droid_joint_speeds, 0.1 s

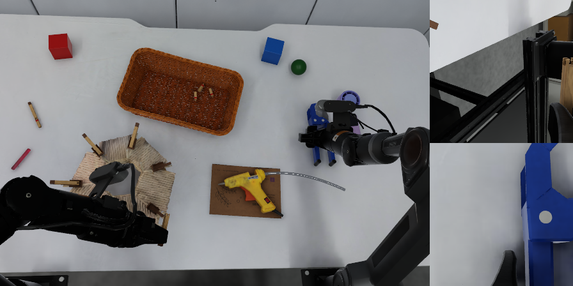R joints -11 116 -40 -12 -15 3, 383 -344 17, 55 0 -83, -1 -100 0, 64. L joints -35 62 -29 -61 50 12, 95 53 241, -10 -77 -63, -9 -62 78, 6. Camera 3 7 862, 38 -8 -92, -2 -100 7

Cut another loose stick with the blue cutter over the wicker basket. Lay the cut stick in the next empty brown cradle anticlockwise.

[0.08, -0.48, 0.02, -0.62, 0.51, 0.63, 0.36, 0.00, 0.00, 0.00, 0.00, 0.00, 0.00, 1.00]
